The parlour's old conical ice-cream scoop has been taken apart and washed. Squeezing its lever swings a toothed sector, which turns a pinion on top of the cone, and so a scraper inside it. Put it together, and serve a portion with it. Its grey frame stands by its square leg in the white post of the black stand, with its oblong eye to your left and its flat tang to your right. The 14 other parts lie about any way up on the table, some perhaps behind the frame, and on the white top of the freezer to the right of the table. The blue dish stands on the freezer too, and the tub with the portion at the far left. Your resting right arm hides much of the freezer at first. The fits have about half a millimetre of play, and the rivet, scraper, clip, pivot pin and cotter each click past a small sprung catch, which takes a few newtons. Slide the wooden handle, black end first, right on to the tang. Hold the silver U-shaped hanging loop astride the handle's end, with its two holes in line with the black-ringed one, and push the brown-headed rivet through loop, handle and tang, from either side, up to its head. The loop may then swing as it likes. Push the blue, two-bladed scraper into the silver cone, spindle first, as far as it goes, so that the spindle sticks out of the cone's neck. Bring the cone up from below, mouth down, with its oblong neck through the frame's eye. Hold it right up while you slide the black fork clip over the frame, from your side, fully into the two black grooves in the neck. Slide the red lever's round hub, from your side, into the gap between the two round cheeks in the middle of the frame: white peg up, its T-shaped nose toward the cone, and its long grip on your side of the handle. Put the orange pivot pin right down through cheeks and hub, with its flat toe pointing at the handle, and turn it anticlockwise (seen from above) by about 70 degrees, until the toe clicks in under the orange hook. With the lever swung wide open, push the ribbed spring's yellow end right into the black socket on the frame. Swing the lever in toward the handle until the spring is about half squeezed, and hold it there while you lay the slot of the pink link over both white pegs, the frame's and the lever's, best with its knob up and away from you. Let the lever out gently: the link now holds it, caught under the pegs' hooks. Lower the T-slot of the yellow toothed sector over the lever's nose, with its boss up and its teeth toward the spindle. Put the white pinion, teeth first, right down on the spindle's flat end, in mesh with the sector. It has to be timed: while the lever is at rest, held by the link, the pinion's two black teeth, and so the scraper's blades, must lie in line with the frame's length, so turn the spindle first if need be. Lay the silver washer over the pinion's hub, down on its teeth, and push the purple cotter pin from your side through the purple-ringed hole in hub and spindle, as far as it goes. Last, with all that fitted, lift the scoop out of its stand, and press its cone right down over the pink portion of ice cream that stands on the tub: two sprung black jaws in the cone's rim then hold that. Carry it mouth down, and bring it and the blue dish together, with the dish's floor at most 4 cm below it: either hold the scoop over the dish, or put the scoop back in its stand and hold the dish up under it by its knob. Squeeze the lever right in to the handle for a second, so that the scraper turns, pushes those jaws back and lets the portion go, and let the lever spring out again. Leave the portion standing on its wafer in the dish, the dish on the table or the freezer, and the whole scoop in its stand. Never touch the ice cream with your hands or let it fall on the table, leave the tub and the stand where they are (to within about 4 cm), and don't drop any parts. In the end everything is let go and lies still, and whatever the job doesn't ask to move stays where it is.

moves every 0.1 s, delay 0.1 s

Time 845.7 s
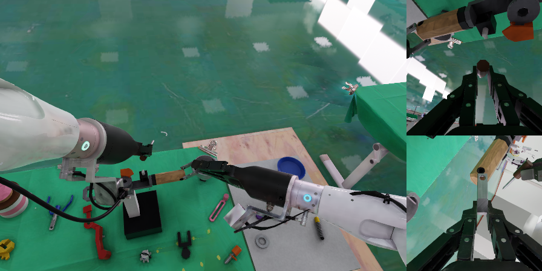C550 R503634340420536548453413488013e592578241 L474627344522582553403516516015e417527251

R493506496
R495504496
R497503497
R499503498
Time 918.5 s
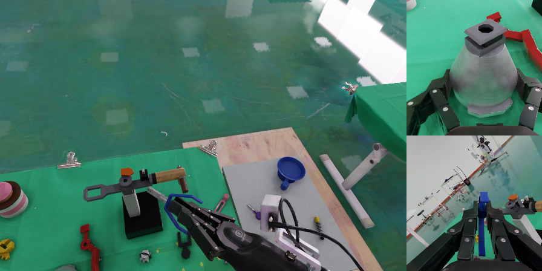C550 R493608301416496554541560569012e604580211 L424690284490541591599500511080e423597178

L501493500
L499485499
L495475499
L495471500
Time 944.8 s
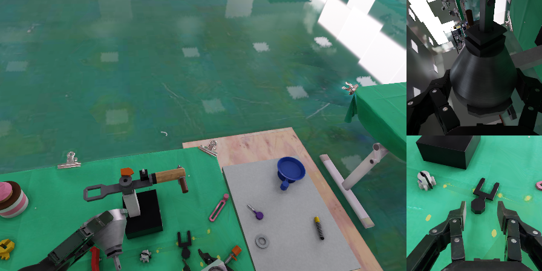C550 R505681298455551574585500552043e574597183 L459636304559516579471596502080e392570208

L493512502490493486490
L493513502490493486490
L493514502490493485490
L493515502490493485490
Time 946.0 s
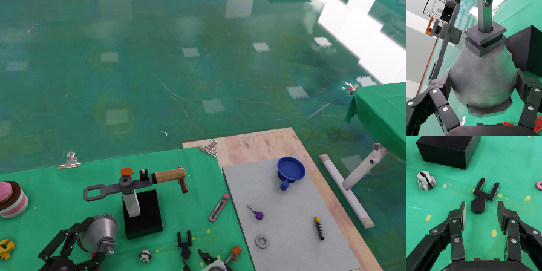C550 R505681298455551574585500552043e574597183 L450656306544523587539582458080e402582205

L495515507491493486490
L496515507491492486490
L497516507490492485490
L496515510490492486490
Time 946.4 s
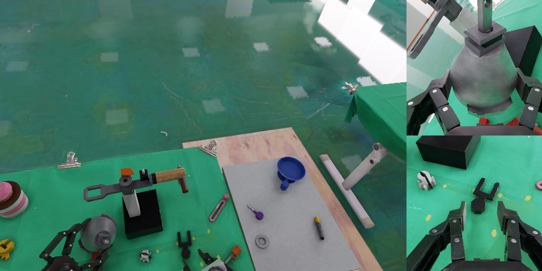C550 R505681298455551574585500552043e574597183 L448663308539527588560565453080e406585205

L495514512491493486490
L497513514491492485490
L499514514491493487490e507502505
L500513515490493486490
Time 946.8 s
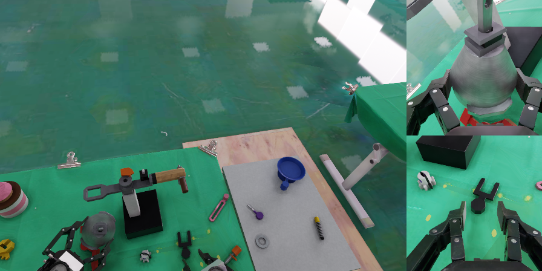C550 R505681298455551574585500552043e574597183 L446669312536532588577543453080e409586207

L497509518491493486490
L500504512495496492490
L502503510495497494490e498495508
L501504511493495491490
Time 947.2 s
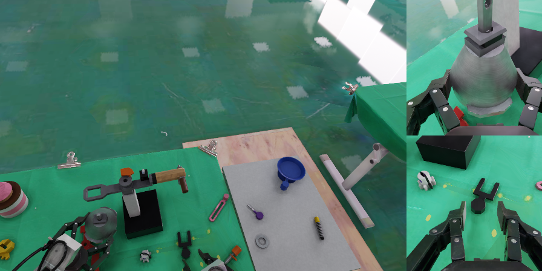C550 R505681298455551574585500552043e574597183 L445673317534537587587524456080e411586210

L497501514494495492490
L498500508497497495490
L499500506498498496490
L500500507497498495490
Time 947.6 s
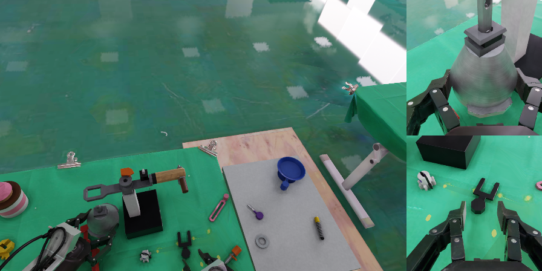C550 R505681298455551574585500552043e574597183 L444674321532540586591512460080e411584213

L502500508497498495490
L501499509497498495490
L502501508496498494490
L500499507498499497490
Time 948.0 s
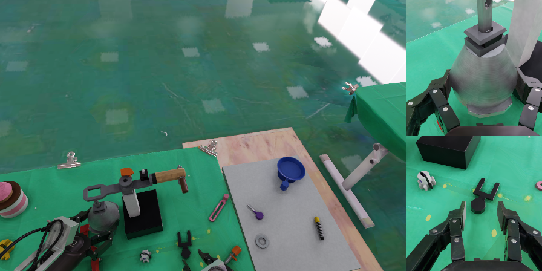C550 R505681298455551574585500552043e574597183 L444675324533541585593502463080e411584215

L501499503
L502500501
L502500501
L502500500
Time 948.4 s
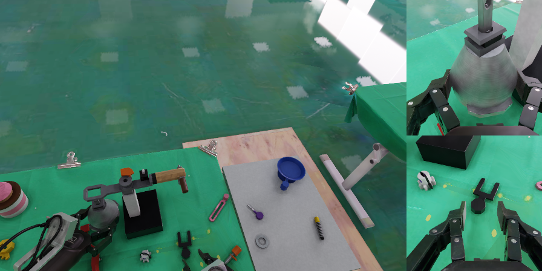C550 R505681298455551574585500552043e574597183 L444675325533542585593501464080e411583216

hold
hold
R495506506501500500500
R489513512502500500500
R487514516
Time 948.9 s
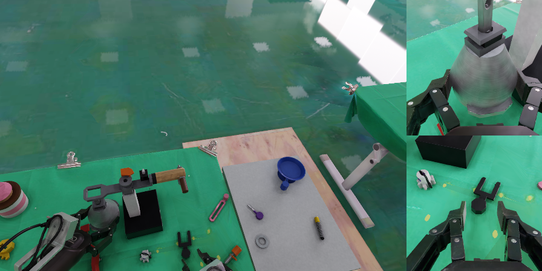C550 R503683299455550574585499553043e572597185 L444675325533542585593501464080e411583216

R489512517502501501500
R493509513
R495506508
R498502505500500500467
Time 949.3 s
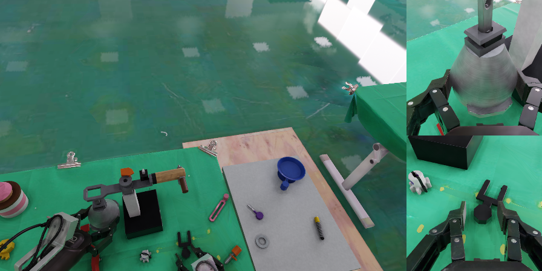C550 R499688304455549575585499552043e565601190 L444675325533542585593501464080e411583216

R501501503500500500467
R501500501500500500476
R502501500500500500487
R502500500500500500487
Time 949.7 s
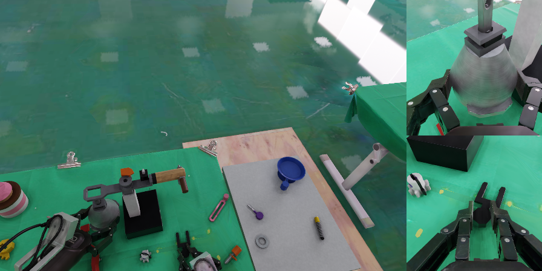C550 R499688305455549575585499552024e564601192 L444675325533542585593501464080e411583216

R502500500500500500487
R502493500
R501486500
R501478499
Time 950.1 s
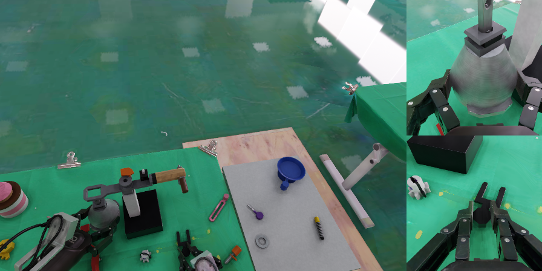C550 R499686306455548575585499552024e565600191 L444675325533542585593501464080e411583216

R502474498
R502484498
R502498497
R501503497
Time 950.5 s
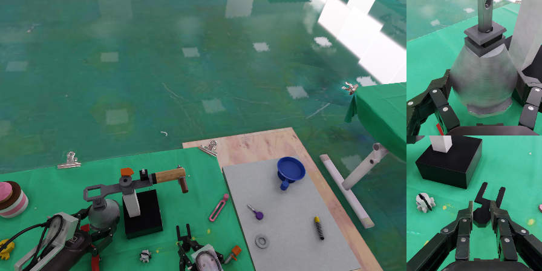C550 R499677306455548575585499552024e569599188 L444675325533542585593501464080e411583216

R500501498
hold
hold
hold
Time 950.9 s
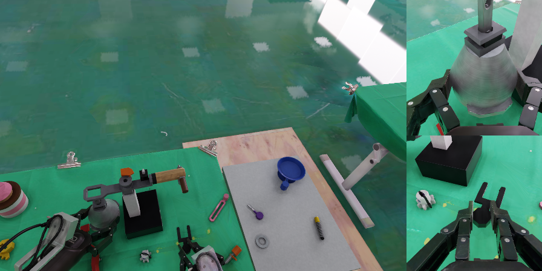C550 R499678305455548575585499552024e568599187 L444675325533542585593501464080e411583216

hold
R498508491501508502490
R498516483501512506490
R492514483499513505490
R492503487498514502490
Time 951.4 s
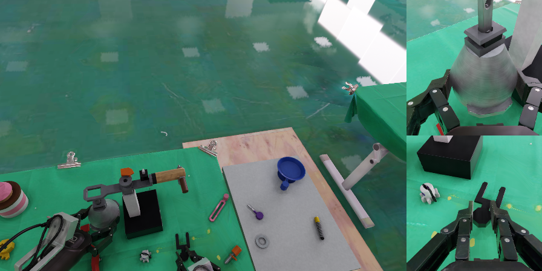C550 R498681301458546578588500547023e561599182 L444675325533542585593501464080e411583216

R491503482496515500490
R493513473493516498490
R497523467490516496490e498505517
R502533466488513494490e499505518
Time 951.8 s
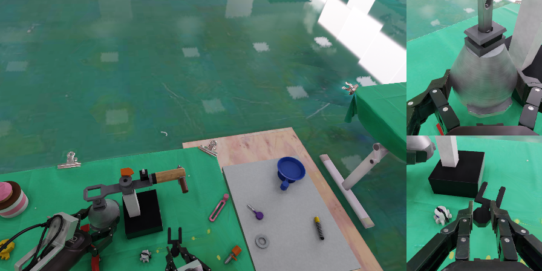C550 R492673302463539584592503539023e561600184 L444675325533542585593501464080e411583216

R507543467487509493490e498505519
R507541475490505495490e498504518
R504522492496502498490
R502505505
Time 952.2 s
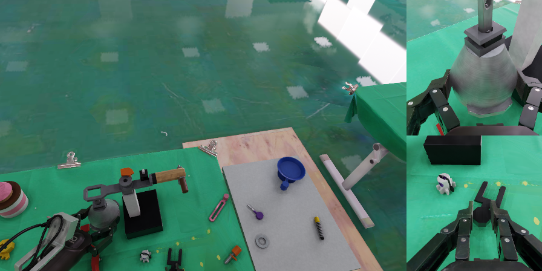C550 R492684292473551582595502530023e560601189 L444675325533542585593501464080e411583216

R500505502
R499506501
R499506503e499502513
R498503503e500502512
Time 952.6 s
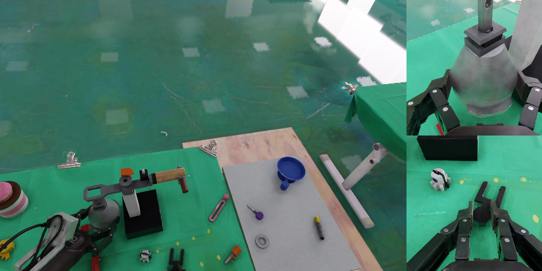C550 R493687293474551582596501529023e559602192 L444675325533542585593501464080e411583216

R499500503
R501500502
R502500502
R501499502
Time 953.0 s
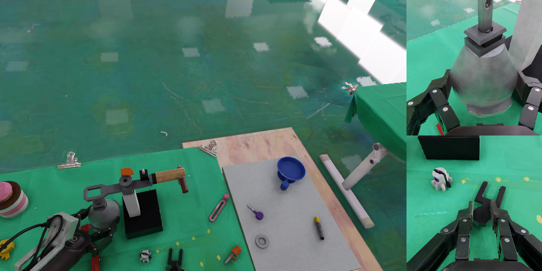C550 R492688293474551582595501530023e559602194 L444675325533542585593501464080e411583216

hold
hold
hold
hold
R501500500500500500514
